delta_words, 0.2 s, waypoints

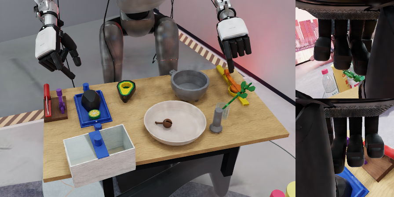R -242 590 911, 67 74 -6, -14 4 -99, 62, tips 6 75 203, -10 189 198, -14 78 131, -32 79 122, -51 87 115. L 278 573 892, -16 94 -31, 23 34 91, 28, tips -57 -97 195, -70 -170 185, -50 -79 119, -66 -78 108, -83 -83 96. Camera 874, 0 62 79, 100 0 0

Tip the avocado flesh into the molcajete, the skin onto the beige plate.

R right 11 down 1 away 3 tipaway 1 ccw 11 open 11t500501500 L right 0 open 7t500500500
